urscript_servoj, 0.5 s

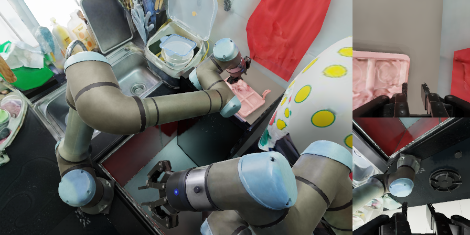R joints 137 -145 117 -96 -63 -50, -43 26 460, -1 67 -74, -96 -21 -17, 32. L joints 30 -61 82 -148 -85 76, 534 -325 246, 37 -47 -80, 59 -54 59, 24. Camera -107 -45 970, 48 2 -88, 6 -100 1
servoj([2.3965, -2.5280, 2.0505, -1.6792, -1.0954, -0.8656]) # right
rq_move(162) # right
servoj([0.5155, -1.0577, 1.4332, -2.5878, -1.4870, 1.3260]) # left
rq_move(185) # left

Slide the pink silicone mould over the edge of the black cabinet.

rq_move(163) # right
servoj([0.4327, -0.9748, 1.3565, -2.6371, -1.4235, 1.3939]) # left
rq_move(184) # left
